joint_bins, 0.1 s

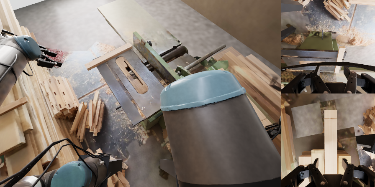R joints 7 -109 132 -112 -90 -105, 174 -552 151, 0 0 -100, -39 92 0, 71. L joints 110 -86 106 -121 -124 70, 509 417 256, 34 -47 -82, 81 59 0, 71. Camera 73 3 753, 44 0 -90, 0 -100 0

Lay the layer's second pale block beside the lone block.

128 128 128 128 128 128 204 128 128 128 128 128 128 205
